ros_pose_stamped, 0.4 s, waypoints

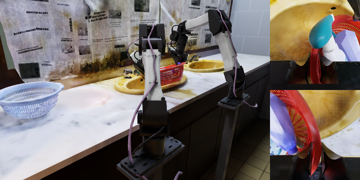R 390 -381 103, 17 9 -98, -30 -95 -14, 18. L 456 -129 73, 64 -35 -68, 0 -89 45, 16. Camera -296 663 367, 69 -65 -33, -69 -73 0
right_pose: {position: {x: 0.3903, y: -0.3813, z: 0.1029}, orientation: {x: -0.983, y: 0.155, z: -0.078, w: 0.059}}
right_gripper: {position: 0.0179}
left_pose: {position: {x: 0.4565, y: -0.1290, z: 0.0726}, orientation: {x: 0.914, y: 0.079, z: 0.334, w: 0.218}}
left_gripper: {position: 0.0160}

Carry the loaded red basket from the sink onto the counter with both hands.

right_pose: {position: {x: 0.3577, y: -0.3678, z: 0.1695}, orientation: {x: -0.961, y: 0.165, z: -0.204, w: 0.085}}
right_gripper: {position: 0.0000}
left_pose: {position: {x: 0.4198, y: -0.1327, z: 0.1864}, orientation: {x: 0.863, y: 0.079, z: 0.419, w: 0.270}}
left_gripper: {position: 0.0000}
